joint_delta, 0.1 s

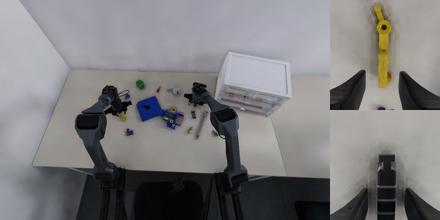R joints 13 134 -99 -11 50 45, 474 -164 14, 21 -10 -97, -32 -95 3, 40. L joints -2 113 -71 0 53 -24, 359 309 55, -1 0 -100, 46 -89 0, 37. Camera -93 13 992, 46 2 -89, 3 -100 -1

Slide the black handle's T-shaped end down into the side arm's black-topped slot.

R496496508498479504499 L500500500500500500499
